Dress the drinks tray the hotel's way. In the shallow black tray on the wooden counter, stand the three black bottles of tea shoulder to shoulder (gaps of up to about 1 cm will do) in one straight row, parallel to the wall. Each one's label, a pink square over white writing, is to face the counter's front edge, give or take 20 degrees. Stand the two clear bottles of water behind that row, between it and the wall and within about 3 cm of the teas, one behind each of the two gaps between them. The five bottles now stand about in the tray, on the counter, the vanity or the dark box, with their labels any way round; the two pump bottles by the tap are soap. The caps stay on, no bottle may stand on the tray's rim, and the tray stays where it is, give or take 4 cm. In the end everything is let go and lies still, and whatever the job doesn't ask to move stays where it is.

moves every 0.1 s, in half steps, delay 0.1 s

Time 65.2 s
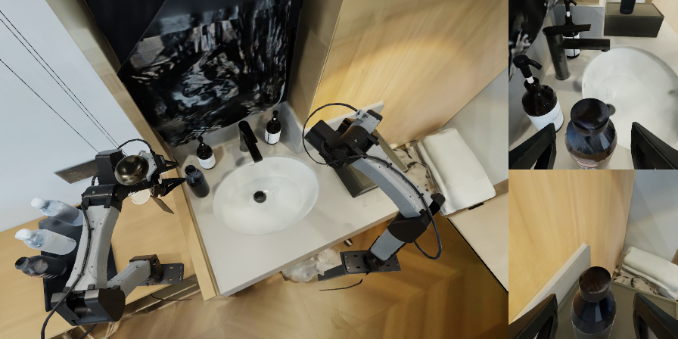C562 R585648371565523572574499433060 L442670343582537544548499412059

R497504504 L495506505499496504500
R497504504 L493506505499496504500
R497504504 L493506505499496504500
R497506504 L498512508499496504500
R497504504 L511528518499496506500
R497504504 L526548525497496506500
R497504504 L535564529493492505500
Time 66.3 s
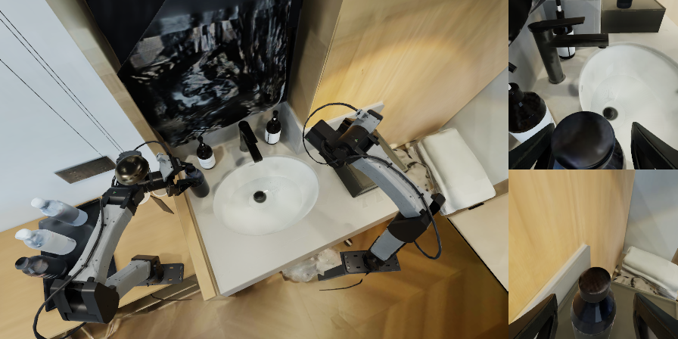C562 R585648372566523572574500433060 L451679347583536542545502411059

R495504503 L491512513495488503500
R495504503 L492510511497492504500
R496504501 L492510509497492504500
R498504502 L494508509497492504500
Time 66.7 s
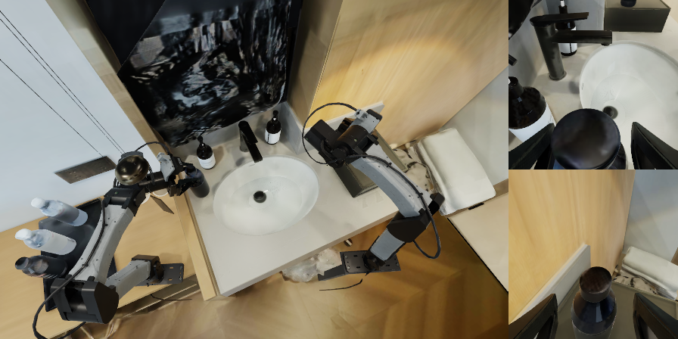C562 R585648372566523572574499433060 L451680348582536543547500412059

R498504502 L492508509497492504500
R498504502 L492508509499494504500
R498504502 L492508509499494504500
R498504502 L494508509499494504500
R498504502 L494508509499494504500
R498504502 L492508509499494504500
R498504502 L492508509499494504500
R498504502 L494508509499494504500
R500506502 L494508509499494504500
R501510506 L494508509499494504500
R506518513 L492508509499492504500
R515528517494500497500 L492508509499494504500
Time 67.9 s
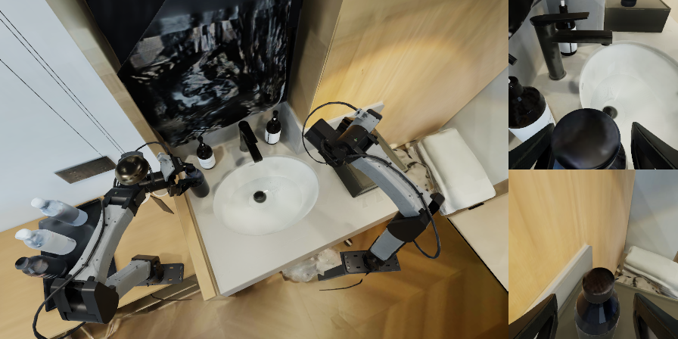C562 R585649373565523572574502432060 L451680348582537544547499412059

R524530515491498494500 L495508507499494504500
R533526510489498494500 L495506507499494504500
R535526509489496492500 L495506507497494504500
R535528509490496490500 L495506505499496504500
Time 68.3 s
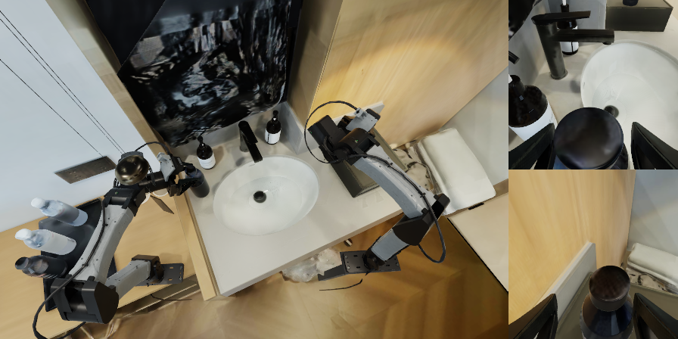C562 R587654378566523572573506432060 L450680348582537544548500412059

R533528507486496487500 L495506505
R532526504487496485500 L495506505
R524520501490496488500 L495506505
R519514496490494490500 L495504505
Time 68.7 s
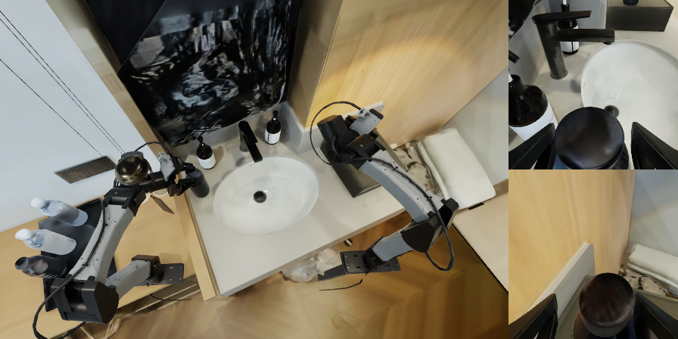C562 R592658381566523572573504432060 L450680348582537544548500412059

R512508492491496492500 L495506505
R508506491493496495500 L497504506
R505506493494498497500 L497504504
R506506491 L495504503
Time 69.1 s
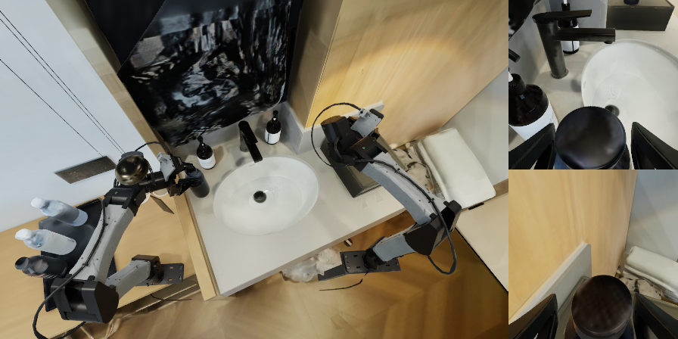C562 R593658381566522572574500432060 L450680348581537545548500412059

R506504491 L497502504
R505504493 L497502504
R503502493 L497502504
R503502493 L497502504
R503502493 L497502504
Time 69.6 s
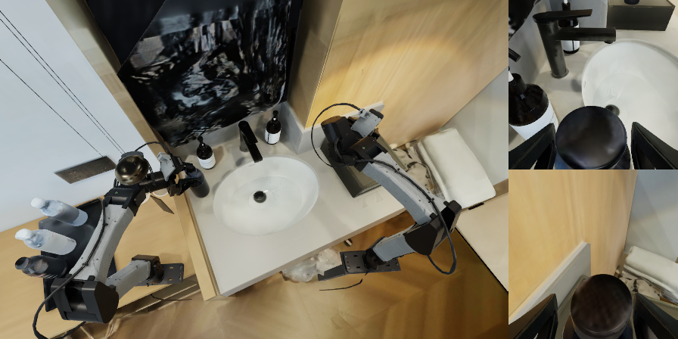C562 R593659381566523572574499432060 L450680348581537545548500412059

R503502493 L498502502
R503502493
R503502493
R503502493
